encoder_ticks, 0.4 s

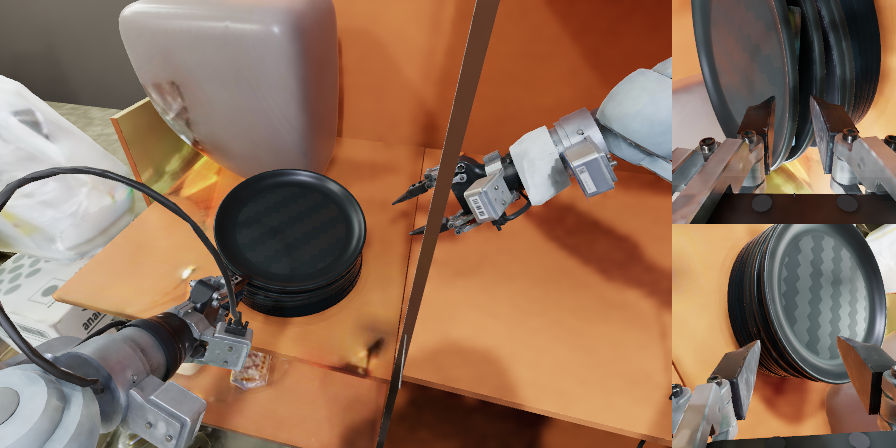R joints -59 -42 50 95 63 26 -59, 458 -179 190, 46 64 -62, 52 37 77, 53. L joints 62 42 -54 -123 -34 -3 20, 479 71 118, 69 -57 -44, -19 44 -88, 23. Camera 115 66 519, 71 -27 -64, -36 -93 0
1373,1565,2617,3126,2766,2345,1376,53,2756,2523,1430,649,1656,2010,2280,23

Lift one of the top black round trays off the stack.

1373,1565,2617,3126,2766,2345,1375,52,2818,2565,1404,667,1650,2026,2237,19
